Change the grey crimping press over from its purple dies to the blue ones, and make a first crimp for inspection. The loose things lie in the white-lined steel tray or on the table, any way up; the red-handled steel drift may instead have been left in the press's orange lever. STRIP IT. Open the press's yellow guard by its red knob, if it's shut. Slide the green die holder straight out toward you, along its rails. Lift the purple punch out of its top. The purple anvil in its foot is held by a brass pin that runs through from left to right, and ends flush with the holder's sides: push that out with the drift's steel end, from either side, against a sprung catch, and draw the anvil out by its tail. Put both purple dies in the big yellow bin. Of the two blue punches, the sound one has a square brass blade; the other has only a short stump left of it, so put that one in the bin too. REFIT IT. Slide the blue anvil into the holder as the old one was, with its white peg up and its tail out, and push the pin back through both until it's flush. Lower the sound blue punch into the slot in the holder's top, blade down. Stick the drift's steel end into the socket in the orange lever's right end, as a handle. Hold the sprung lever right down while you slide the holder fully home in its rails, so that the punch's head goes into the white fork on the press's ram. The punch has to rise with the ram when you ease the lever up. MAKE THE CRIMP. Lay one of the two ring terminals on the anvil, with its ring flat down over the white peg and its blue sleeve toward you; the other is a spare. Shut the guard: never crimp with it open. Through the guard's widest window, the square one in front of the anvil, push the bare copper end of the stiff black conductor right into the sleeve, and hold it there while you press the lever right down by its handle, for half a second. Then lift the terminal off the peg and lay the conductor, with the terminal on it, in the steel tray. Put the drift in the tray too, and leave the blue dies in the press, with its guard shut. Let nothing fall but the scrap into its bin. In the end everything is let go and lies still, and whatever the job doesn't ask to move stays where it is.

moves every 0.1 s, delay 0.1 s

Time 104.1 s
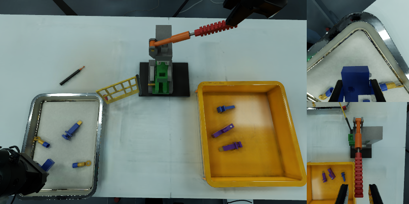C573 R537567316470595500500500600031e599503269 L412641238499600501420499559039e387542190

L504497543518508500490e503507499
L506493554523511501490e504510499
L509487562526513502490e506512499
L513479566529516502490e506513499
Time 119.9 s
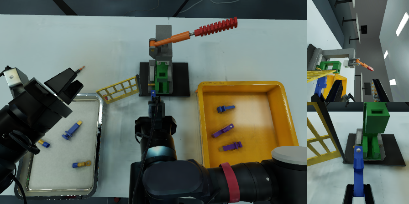C573 R502635284496557582600501504014e567584237 L457586291562510578513401503047e402559183

R509508499501503499490e499501498
hold
hold
hold
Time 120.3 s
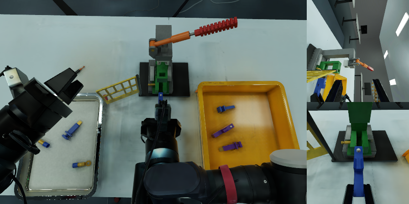C573 R506638283501556583600500499014e567585236 L457586291562510578513401503047e402559183

hold
R501500504
R502500507499500500490
R502500507
R502499506499500500490
R501499506
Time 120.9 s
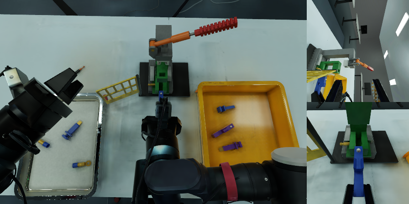C573 R506639285501557582600500499014e568584236 L457586291562510578513401503047e402559183

R501499508
R501500507
R501501507
R502501507
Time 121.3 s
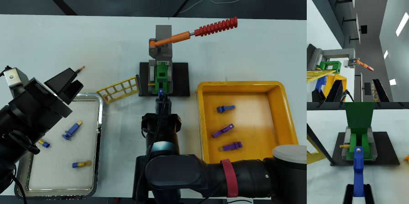C573 R506639287500557582600500499014e568584238 L457586291562510578513401503047e402559183

R501500505
R501500504
R501500505
R501500505
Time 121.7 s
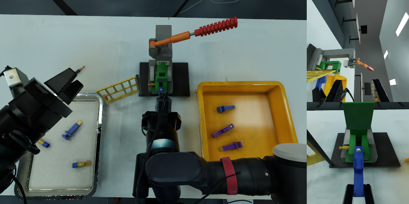C573 R506639289500557582600500499014e568584238 L457586291562510578513401503047e402559183

R501500505
R501500504
R501500504
R501500504
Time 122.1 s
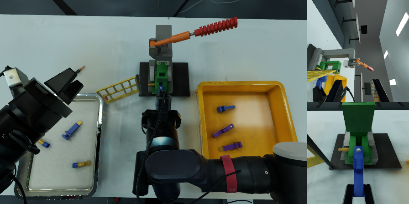C573 R506639290500557582600500499014e568583239 L457586291562510578513401503047e402559183

R501500504
R501500504
R501500504
R501500504
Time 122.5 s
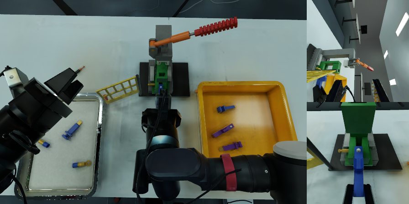C573 R506639291500557582600500499014e567583239 L457586291562510578513401503047e402559183

R501500504
R501500504
R501500504
R501500504
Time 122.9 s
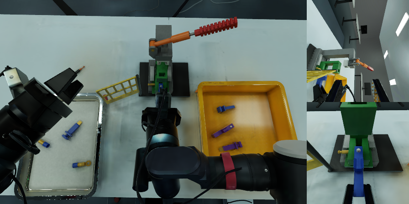C573 R506639292500557582600500499014e567583240 L457586291562510578513401503047e402559183

R501500503
R501500502
R501500502
R501500502
hold
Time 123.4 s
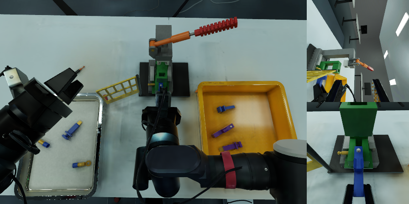C573 R506639292500557582600500499014e567583240 L457586291562510578513401503047e402559183

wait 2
R501500505
R501500511
R501500514
R500500513
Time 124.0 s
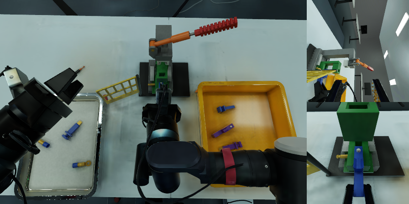C573 R507639295501558582600500499014e567583241 L457586291562510578513401503047e402559183

R500500512
R500500511500499501490
R501500509500498500490
R502499507500498500490
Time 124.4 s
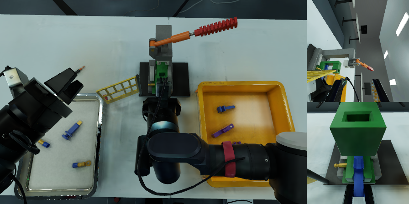C573 R507639300500558582600501500014e568582243 L457586291562510578513401503047e402559183

R502499504
hold
R500500500500500500514
R500500500500500500509
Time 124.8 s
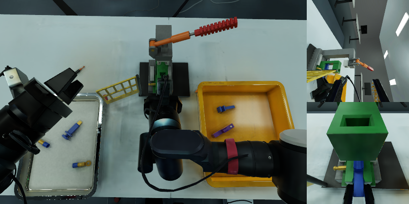C573 R507639301498558582600501502014e569581244 L457586291562510578513401503047e402559183

R500499500500500500506
hold
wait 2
R500497495
R500494490
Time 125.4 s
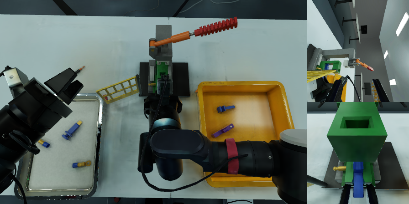C573 R507639301499557582600500501022e569581244 L457586291562510578513401502047e402559183

R500492488500499500510
R500491489500499500510
R500489490500500500506
R500489490
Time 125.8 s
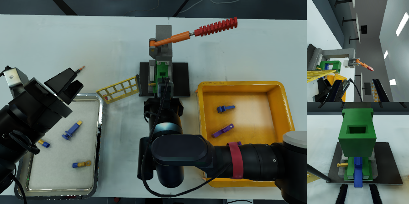C573 R507635298498557582600500502031e570581244 L457586291562510578513401502047e402559183

R500489491
R500489491
R500493494
R500499497
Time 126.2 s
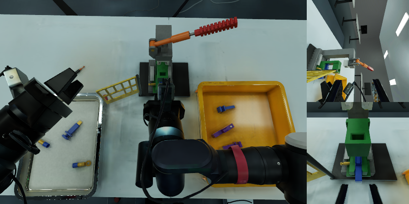C573 R507630295498557582600501502031e571581243 L457586291562510578513401502047e402559183

hold
hold
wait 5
L500500500500500500460
L500500500500500500460
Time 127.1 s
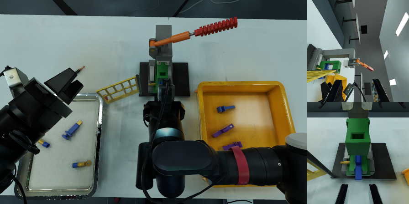C573 R508630294498557582600500502031e572581243 L457586291562510578513401502040e402559183

L500500500500500500466
L500500500500500500486
hold
hold
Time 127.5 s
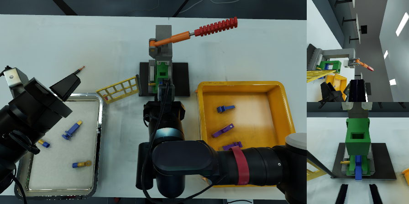C573 R508630294498557582600500502031e573581243 L457586291562510578513401502000e402559183

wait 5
R505498501500499500500e506498502
R518492503498497500500e523491506
R533483504496495499500e541481510
R540473505495494499500e551472511
R539467502496492499500e552467509
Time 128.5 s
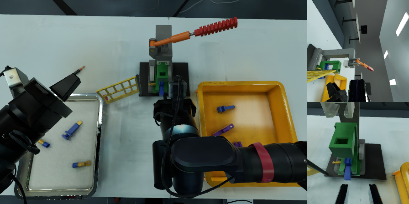C573 R516626294494561579600500507031e583576245 L457586291562510578513401502000e402559183

R532467498497492499500e544468506
R520477497498495499500e527477504
R507489499e510490502
R501496501
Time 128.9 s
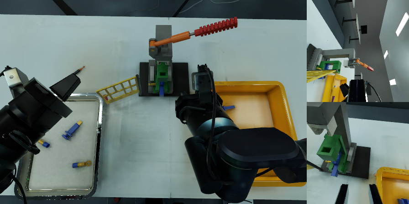C573 R527616293488565575599499516031e598566247 L457586291562510578513401502000e402559183

hold
hold
hold
hold
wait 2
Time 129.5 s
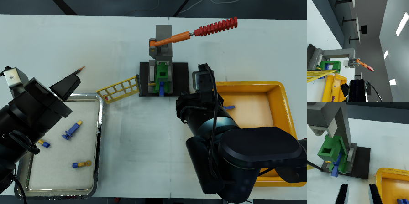C573 R527615294488565575599499516031e598565247 L457586291562510578513401502000e402559183

hold
L502505499500500502500e501500500
L509516495499498507500e503502498
L518528490499496513500e507503495
L526532484500496517500e510504493
L528530480501496519500e511505491
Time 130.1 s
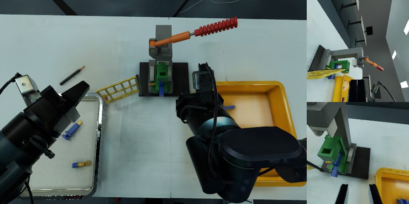C573 R527615294488565575599499516031e598565247 L461594288557519580527404503000e403560182

L527522479503496518500e512504491
L524513480504496516500e512504490
L519506484503497512500e510503492
L512501490502498507500e506501495
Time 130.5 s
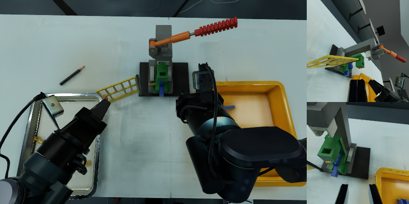C573 R527615294488565575599499516031e598565247 L471602280545528584551414501000e407561179

L505500496501499503500e503501498
L502500498
hold
hold
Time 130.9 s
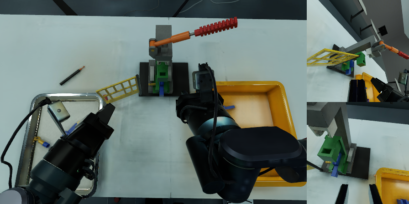C573 R527615294488565575599499516031e598565247 L473603279543529585555417501000e409562177

hold
L501502501499499500500e499502503
L500511504499497502500e502507506
L499523509498495504500e507515510
L500536511496493506500e512521515
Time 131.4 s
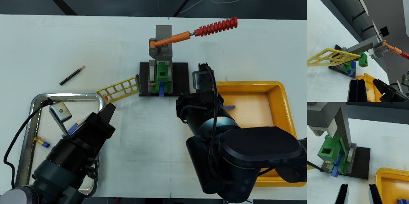C573 R527615294488565575599499516031e598565247 L473606280540531586557418504000e410564179

L504544513495492508500e516526520
L509549513495492511500e519530526
L514550512495493513500e523531531
L520549511495495516500e526530535
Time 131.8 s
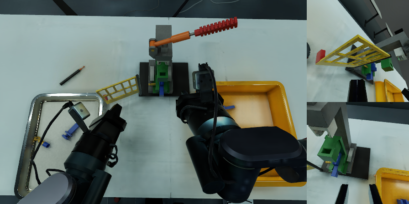C573 R527615294488565575599499516031e598565247 L474624284524542587567427517000e417574187

L525545510496496518500e530528539
L528537510498498520500e532525542
L528528511500501523500e533520543
L526517513502502524500e533515543
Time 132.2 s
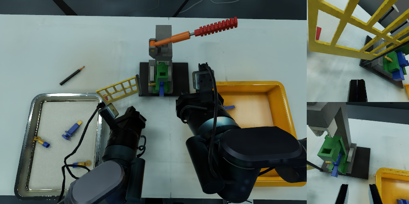C573 R527615294488565575599499516031e598565247 L482642287505551586583450524000e429584202

L523508514504502524500e533511542
L521499515506502523500e532506539
L517491516508502522500e530503535
L513485516509502520500e526500530
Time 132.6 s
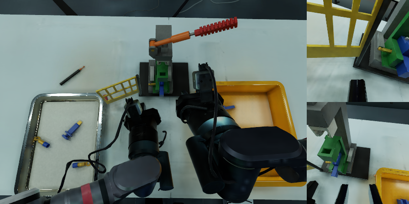C573 R527615294488565575599499516031e598565247 L490645292490545589596480521000e441589218

L510484515509501517500e522498524
L507486512508500512500e517498517
L505490507505500507500e510498510
L502496503502501503500e503499504
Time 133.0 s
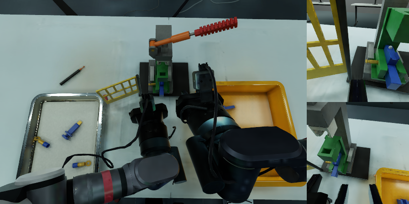C573 R527615294488565575599499516031e598565247 L494639297482532593598499519000e449588226

L501499502
hold
hold
hold
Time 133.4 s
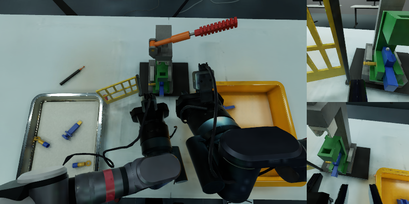C573 R527615294488565575599499516031e598565247 L494639298483531593598500518000e450588227

hold
L498500507
L497500512
L497500511
L497500511
L497500513
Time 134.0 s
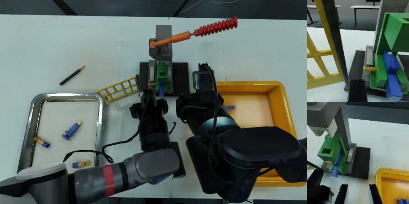C573 R527615294488565575599499516031e598565247 L494639301483531594598500518000e450588230

L496500514e499497515
L496500511e499497515
L498499510
L498500509
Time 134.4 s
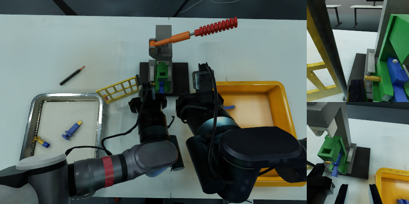C573 R527615294488565575599499516031e598565247 L493639306483531594598500518000e450587234

L498500510
L497500510
L501500507500503500500
L506500503500506500500
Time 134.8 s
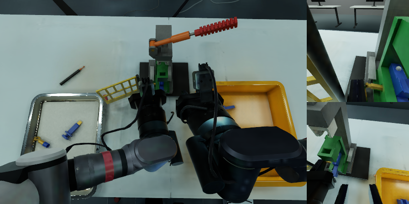C573 R527615294488565575599499516031e598565247 L492639309484531594599500517000e449586236

L509500501500508500500
L511500501500508500500e492497510
L509499501500506500500e495497511
L510498501500505500500
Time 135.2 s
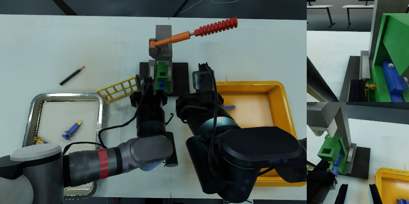C573 R527615294488565575599499516031e598565247 L495639310492531595600501508000e447586238

L510499500500503499500
L508499500
L508499500
L508500500
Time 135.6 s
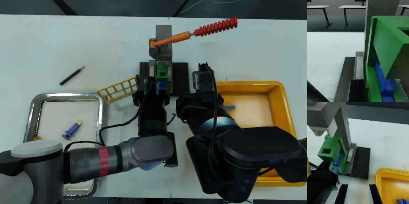C573 R527615294488565575599499516031e598565247 L498639310496531595600500505000e447585239

L505500500
L503500500
L501499495498503500500
L499498490496506500500
